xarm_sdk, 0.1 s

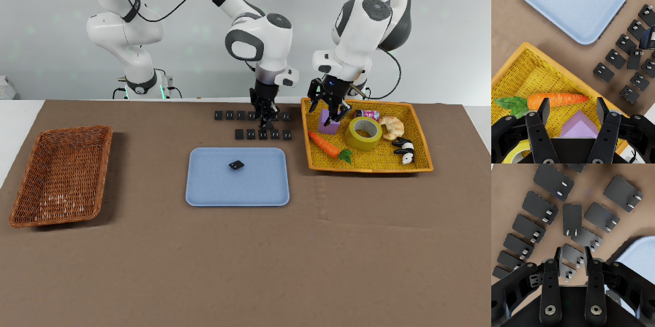R 263 39 62, 7 -9 -99, 85 53 1, 32. L 342 211 154, 2 -17 -98, -80 -59 8, 63. Camera 1033 -45 868, -58 3 -81, 2 100 2
right.set_servo_cartesian([263.5, 39.0, 61.8, 179.4, 6.2, 122.0])
right.set_gripper_position(313)
left.set_servo_cartesian([342.3, 210.9, 153.5, 175.1, -8.7, -52.7])
left.set_gripper_position(610)

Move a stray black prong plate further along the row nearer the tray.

right.set_servo_cartesian([255.4, 51.4, 56.0, 179.5, 4.5, 122.8])
right.set_gripper_position(314)
left.set_servo_cartesian([342.2, 211.1, 153.3, 175.2, -8.6, -52.7])
left.set_gripper_position(602)
